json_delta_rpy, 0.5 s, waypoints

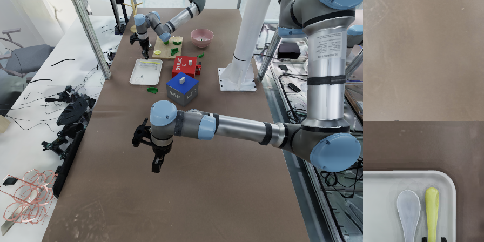R 702 -187 60, 0 0 -100, -4 -100 0, 21. L 475 804 275, 11 5 -99, -21 -97 -7, 87. Camera 377 1125 1005, 2 -58 -81, -100 -3 0

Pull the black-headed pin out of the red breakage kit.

{"right": {"position": {"x": -137.6, "y": 29.5, "z": 33.5}, "rotation": {"roll": 1.9, "pitch": -3.0, "yaw": 30.2}}}
